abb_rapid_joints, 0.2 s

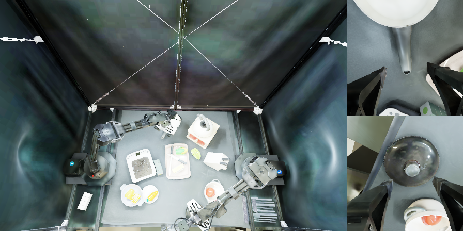R joints 34 21 2 0 66 4, -249 -113 72, 0 1 -100, 86 51 0, 59. L joints 29 25 -2 1 65 -32, 222 75 65, 3 -2 -100, -51 -86 0, 59. Camera -248 43 1250, 45 -2 -89, 0 -100 3
T_ROB_R: MoveAbsJ [34.3,20.7,2.1,0.1,65.6,4.4], vmax, fine, tool0;
T_ROB_R: g_MoveTo 58.6;
T_ROB_L: MoveAbsJ [29.5,24.8,-1.5,1.4,65.0,-31.8], vmax, fine, tool0;
T_ROB_L: g_MoveTo 58.6;

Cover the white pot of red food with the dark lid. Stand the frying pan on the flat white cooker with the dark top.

T_ROB_L: MoveAbsJ [30.5,25.9,-4.9,0.7,67.1,-30.9], vmax, fine, tool0;
